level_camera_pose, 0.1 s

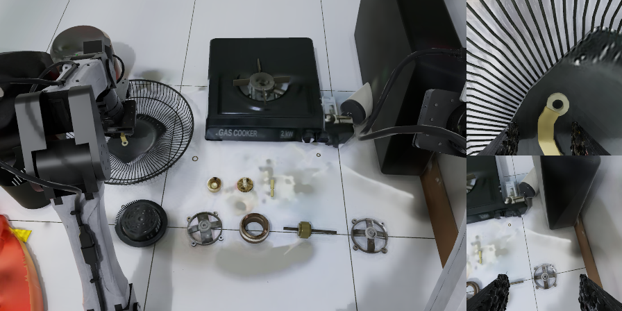R 269 403 317, 17 75 64, 97 0 -26, 52. L -261 755 571, -1 98 18, 100 0 5, 39. Camera 779, 0 83 56, 100 0 0
R567601329517575564597500474052 L435689393499598518600500505039

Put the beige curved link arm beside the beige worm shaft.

L435690393499599517600500505034
